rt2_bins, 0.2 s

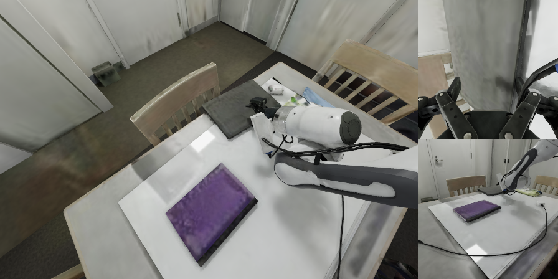R 819 -177 45, 70 -12 -70, -70 8 -71, 88. Camera 655 194 544, 34 -29 -89, -65 -76 0

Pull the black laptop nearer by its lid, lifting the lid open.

0 123 129 129 128 128 128 1
